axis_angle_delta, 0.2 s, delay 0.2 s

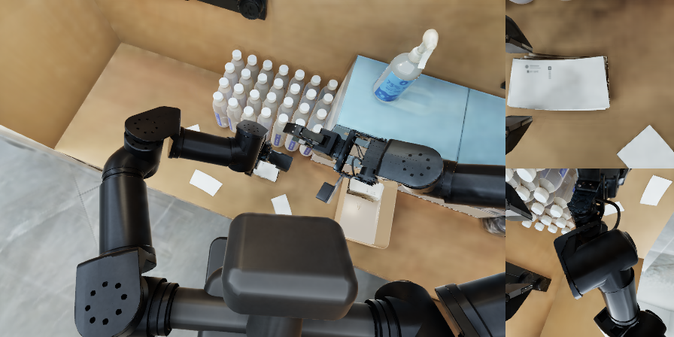R 390 -41 359, 44 84 -32, -13 41 90, 72. L 396 55 39, -1 0 -100, -94 33 1, 72. Camera 111 37 962, 28 2 -96, 8 -100 0

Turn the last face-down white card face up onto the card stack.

right rotation: 0.39 -0.80 -0.45 0.1; gripper: 7.3
left position: -1.7 4.1 3.6; rotation: 0.03 -0.04 -1.00 1.6; gripper: 7.3
